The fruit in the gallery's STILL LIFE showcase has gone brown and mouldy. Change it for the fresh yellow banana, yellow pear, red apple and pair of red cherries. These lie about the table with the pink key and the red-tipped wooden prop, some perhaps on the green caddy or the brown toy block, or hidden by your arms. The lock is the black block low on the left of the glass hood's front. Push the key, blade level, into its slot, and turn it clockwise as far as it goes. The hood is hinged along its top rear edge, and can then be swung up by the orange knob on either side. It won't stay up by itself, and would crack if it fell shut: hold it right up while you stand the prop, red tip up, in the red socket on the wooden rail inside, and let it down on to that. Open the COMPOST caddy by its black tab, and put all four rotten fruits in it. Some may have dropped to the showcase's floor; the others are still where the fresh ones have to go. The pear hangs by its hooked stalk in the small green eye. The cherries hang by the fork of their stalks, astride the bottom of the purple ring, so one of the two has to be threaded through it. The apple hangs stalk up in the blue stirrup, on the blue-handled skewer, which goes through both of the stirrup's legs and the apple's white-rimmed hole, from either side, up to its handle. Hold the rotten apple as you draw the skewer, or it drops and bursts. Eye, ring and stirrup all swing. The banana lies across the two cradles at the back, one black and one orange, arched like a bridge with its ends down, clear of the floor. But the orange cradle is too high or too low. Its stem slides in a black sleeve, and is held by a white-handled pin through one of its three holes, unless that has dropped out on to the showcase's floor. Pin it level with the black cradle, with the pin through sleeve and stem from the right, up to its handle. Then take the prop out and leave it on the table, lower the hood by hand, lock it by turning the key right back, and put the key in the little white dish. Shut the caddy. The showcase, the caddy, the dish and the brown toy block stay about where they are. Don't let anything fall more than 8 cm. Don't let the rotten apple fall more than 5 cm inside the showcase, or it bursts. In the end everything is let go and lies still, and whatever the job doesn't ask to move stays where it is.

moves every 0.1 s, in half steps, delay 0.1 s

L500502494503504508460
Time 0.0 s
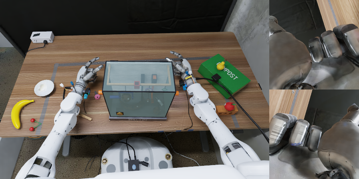C560 R546685411408498539466454418095e591659272 L454683397593496538469547582096e418657257

L501504486505508516460
L497506480508510527480
L496504478510512533495
L496506474510514533500
L496504474512514533500
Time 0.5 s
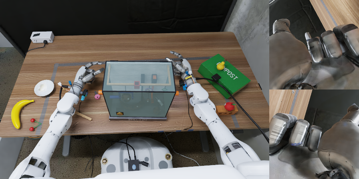C560 R546685411408498539466454418095e591659272 L454684393595512530467536587049e415655257

L496506476512514535500
L494506475512514535500
L494502477512514535500
L494504477512514533500
L494504477512516533500
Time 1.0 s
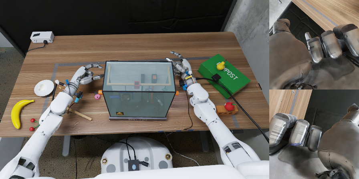C560 R546685411408498539466454418095e591659272 L454686386590538521471517594049e408650256

L494506477512516533500
L493504479514514533500
L493504479514514533500
L494506477512516533500
L493506479512516533500
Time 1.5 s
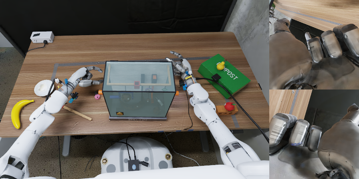C560 R546685411408498539466454418095e591659272 L454689380578561514482499598049e402645256

L493506481514516533500
L493506481514516533500
L493506481512516531500
L493506481512518531500
L493508481514518531500
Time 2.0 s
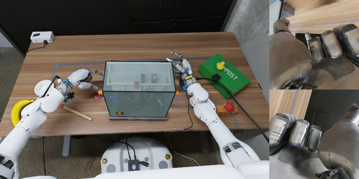C560 R546685411408498539466454418095e591659272 L453692374559580512499486599049e397639256

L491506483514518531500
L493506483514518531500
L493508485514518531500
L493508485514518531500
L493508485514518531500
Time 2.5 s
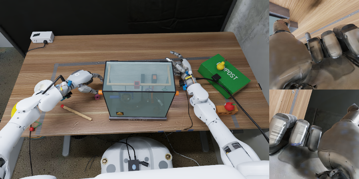C560 R546685411408498539466454418095e591659272 L451696370537592514520477595049e394634256

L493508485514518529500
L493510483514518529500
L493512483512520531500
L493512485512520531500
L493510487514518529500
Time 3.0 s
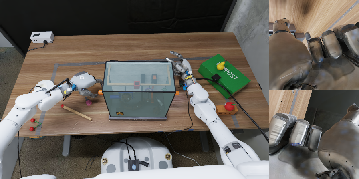C560 R546685411408498539466454418095e591659272 L450700365513597521543475587049e391630256

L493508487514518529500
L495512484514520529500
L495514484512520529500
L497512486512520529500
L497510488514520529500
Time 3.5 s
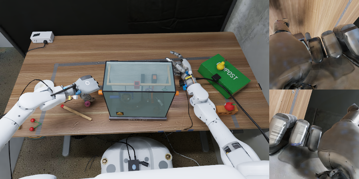C560 R546685411408498539466454418095e591659272 L448703362492594533563479575049e389627255

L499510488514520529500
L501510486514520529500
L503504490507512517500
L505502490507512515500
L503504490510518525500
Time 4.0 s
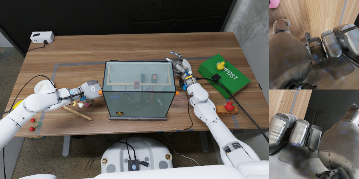C560 R546685411408498539466454418095e591659272 L448706359478587544577488562049e388625255

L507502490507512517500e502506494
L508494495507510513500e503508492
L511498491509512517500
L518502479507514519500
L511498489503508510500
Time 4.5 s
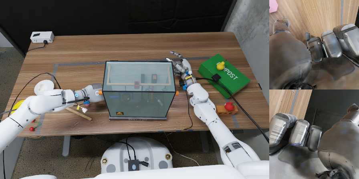C560 R546685411408498539466454418095e591659272 L449705358469577555586498551049e388625254

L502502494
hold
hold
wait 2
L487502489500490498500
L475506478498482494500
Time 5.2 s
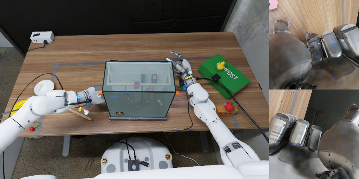C560 R546685411408498539466454418095e591659272 L449705357468577555585498553049e387624253

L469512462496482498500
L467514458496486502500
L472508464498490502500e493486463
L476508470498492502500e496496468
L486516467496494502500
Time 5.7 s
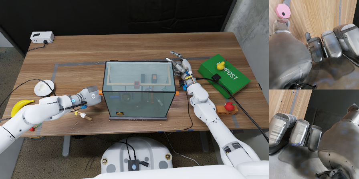C560 R546685411408498539466454418095e591659272 L441703353461576552577496563049e385619246

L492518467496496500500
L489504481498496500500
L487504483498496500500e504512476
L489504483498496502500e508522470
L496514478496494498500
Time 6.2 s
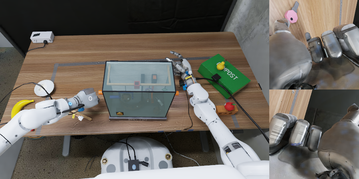C560 R546685411408498539466454418095e591659272 L437703350458576550575497566049e385619242

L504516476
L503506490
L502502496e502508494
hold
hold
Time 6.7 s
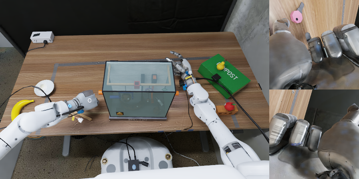C560 R546685411408498539466454418095e591659272 L438705348459577549574498567049e385620239

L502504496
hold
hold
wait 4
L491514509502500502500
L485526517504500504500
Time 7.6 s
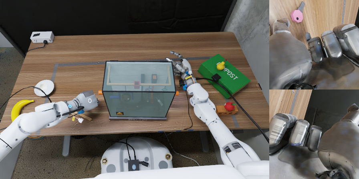C560 R546685411408498539466454418095e591659272 L437706348458577549574498567049e386622239

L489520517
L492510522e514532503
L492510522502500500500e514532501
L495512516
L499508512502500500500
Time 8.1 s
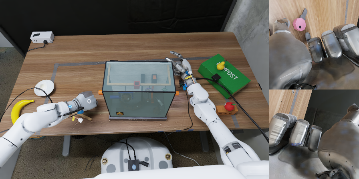C560 R546685411408498539466454418095e591659272 L434711350457575549574499567049e388627239

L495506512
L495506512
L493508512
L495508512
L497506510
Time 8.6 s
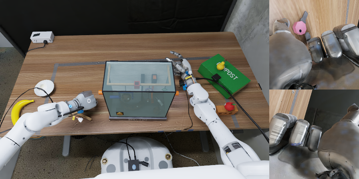C560 R546685411408498539466454418095e591659272 L433713353457575550575499566049e389629241

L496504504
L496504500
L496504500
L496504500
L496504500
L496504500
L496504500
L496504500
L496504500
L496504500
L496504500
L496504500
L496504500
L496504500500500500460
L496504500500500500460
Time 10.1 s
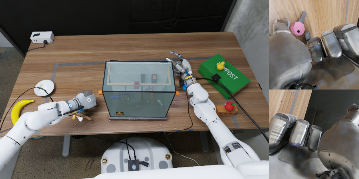C560 R546685411408498539466454418095e591659272 L433714353457575550575499567038e389630241

L500500500500500500475
L500500500500500500475
L502500500500500500475
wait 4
R506486474504496496500
R510474447511494493500
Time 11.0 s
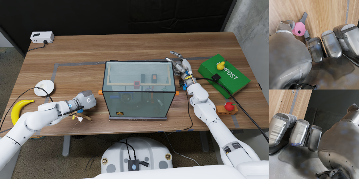C560 R546685410408498539466454418095e592659271 L433714353456575550574499567028e389630241

R511486459506496494500
R511490457504496494500
R512478445509494491500
R519470433511494489500
R513486453507496492500
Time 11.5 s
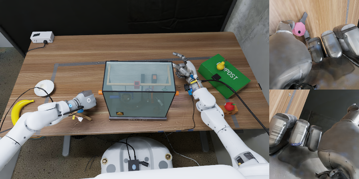C560 R548678398406501534468463413095e600657261 L433714353456575550574499567028e389630241

R511486453507494492500
R510476441509494491500
R515468433511494491500
R509484453506496494500
R509486453507496492500
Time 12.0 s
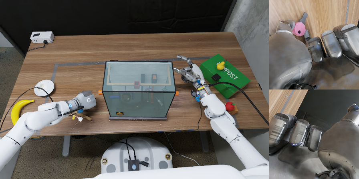C560 R551671385405505530470473409095e608653251 L433714353456575550575499567028e389630241

R510476441509494491500
R513470433511494489500
R507484452507496492500
R505484452505496492500
R506474442507494490500
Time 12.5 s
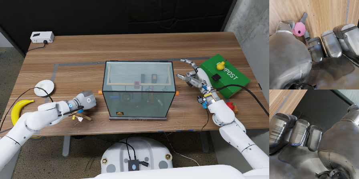C560 R553665371404510526472482406095e616646241 L433714353456575550575499567028e389630241

R507466432511494489500
R505484452507496492500
R501484452505496492500
R500474442507494490500
R501466432511494489500
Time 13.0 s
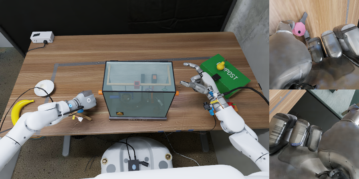C560 R553657358404516523476492403095e621639233 L433714353456575550575499567028e389630241

R503482452507496492500
R497482452505496492500
R492474443507494488500
R489466433509492489500
R493480453505496492500
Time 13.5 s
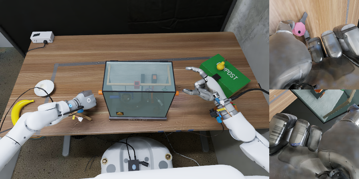C560 R552650346405522520480501402095e625631225 L433714353456575550575499567028e389630241

R485482457505496492500
R474478448507496488500
R468470442509494489500
R481482461504496494500
R474488464505496492500
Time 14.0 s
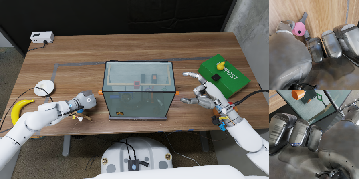C560 R546644333406529517485509402095e625624216 L433714353456575550575499567028e389630241

R459488455509494489500
R450482448509494489500
R468490468504498494500
R464496467504496494500
R453504461507494488500
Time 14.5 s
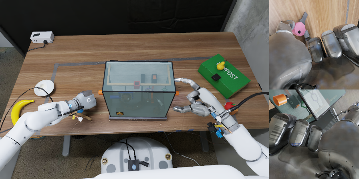C560 R536642323408537515490517402095e624622210 L433714353456575550575499567028e389630241

R443500452509492489500
R464500469504494494500
R462508473504494494500
R450520466507494488500
R441520460507492488500
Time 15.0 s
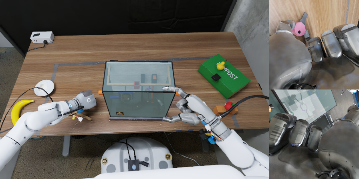C560 R526643315411544512498523403095e623622208 L433714353456575550575499567028e389630241

R462512475504496494500
R463520483504496494500
R453536483505494488500
R443540478507492488500
R461524485504494494500
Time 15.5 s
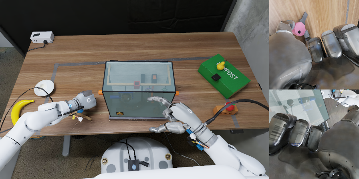C560 R513652308416553510506529404095e622626209 L433714353456575550575499567028e389630241

R465528487504496494500 L500484500
R459544487505496488500 L498470500
R449550484505494488500 L496460502
R465532489505496492500 L494474500
R467532490505498492500 L501478492e497496488
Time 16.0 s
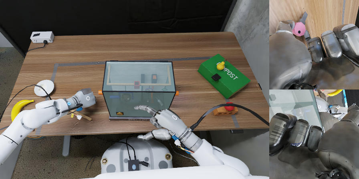C560 R503661304420559509513532406095e619632213 L433708354457575550575498567028e388627240

R459544489505498490500 L503472484500502502490e497494484
R451552485505496490500 L511468481500504500490
R467534492502496494500 L509484481
R467532492502498494500 L510484467500506502490
R461546489507498488500 L519476451502510502490
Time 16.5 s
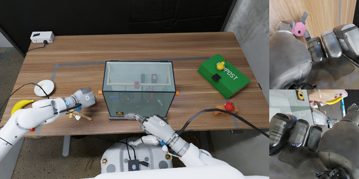C560 R494672301425565510518534408095e615639214 L435701350457574552576499565028e387625237

R453554483505496488500 L531480434500514502490e497486452
R467534490502498494500 L522500443496510500490e505508460
R467534492504498494500 L528500444496510498490
R461546487507498490500 L532486442498512500490
R453552483507496488500 L539480435498516502490
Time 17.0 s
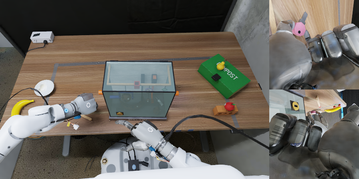C560 R484684297431571512523537410095e608646215 L441695339462573557582499557028e386622229

R467534490503498492500 L528494448496510500490e506504466
R469534492503498492500 L531496452498512500490e508510469
R461546487507498490500 L539486453502514500490
R453556481507496488500 L550482445502518500490
R467536488505498492500 L535492456498512500490
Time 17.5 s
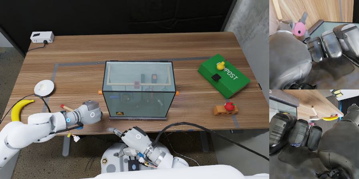C560 R475696293438577514530539413095e600652215 L450691326469572562589500545028e387621222

R467534490505498492500 L537498460500512500490
R461546487505498490500 L547496461502518500490
R453554481505498490500 L560496452502522498490
R467536488505498492500 L538498469502514500490
R467534488505498492500 L544504471502516500490
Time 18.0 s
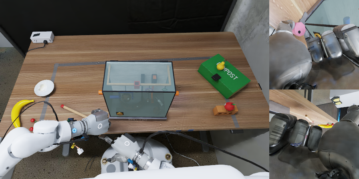C560 R467706290444581516534540415095e593656216 L460690318477572566594500534028e387620219

R461546489507498490500 L554510474504520500490
R455550481505496490500 L562508472504522498490
R467534488505498492500 L541502487504516500490
R484514497 L534502502506514500490
R494502500 L533506514508512501490e504522524
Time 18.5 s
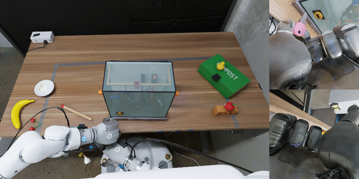C560 R459715287450584519539541418095e586660217 L472693311487571570598499520028e387620222

L529504516508512501490e509530521
L524494524508508499490
L518494523506506498490
L513498517506504498490
L511498517506504500490e508520507
